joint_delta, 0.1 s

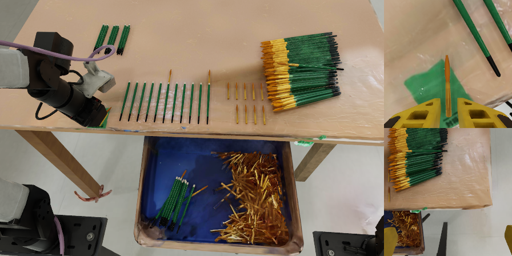R joints -13 77 97 -84 -6 -11, 270 -355 311, 46 0 -89, 0 -100 0, 94. L joints 0 86 39 -26 10 29, 280 284 21, 29 -17 -94, -50 -87 0, 15. Camera -85 2 561, 53 7 -84, 7 -100 -4

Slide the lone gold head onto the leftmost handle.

L500515500508497500501
